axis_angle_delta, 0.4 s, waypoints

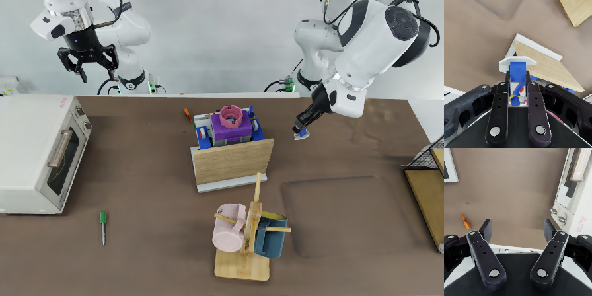R 402 -366 344, 0 0 -100, 12 -99 0, 72. L 542 200 299, -10 -26 -96, 63 -76 14, 22. Camera 1031 -35 884, -58 3 -81, 1 100 2

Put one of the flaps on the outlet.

right position: 0.0 -0.1 0.0; gripper: 7.2
left position: -4.5 -10.6 4.7; rotation: -0.38 0.28 0.88 37.6; gripper: 0.0
